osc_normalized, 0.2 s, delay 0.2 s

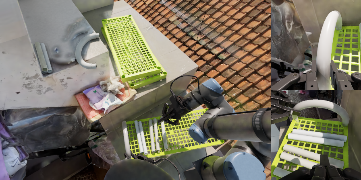R 308 -153 184, 0 73 -69, 100 0 0, 0. L 222 56 124, 84 24 -49, 13 -96 -25, 23. Camera 98 57 911, 51 -18 -84, -35 -94 -1

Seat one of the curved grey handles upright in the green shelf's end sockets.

[0.000, 0.000, 0.000, 0.000, 0.000, 0.000, 1.00, 0.000, -0.002, -0.004, 0.000, 0.000, 0.000, 1.00]
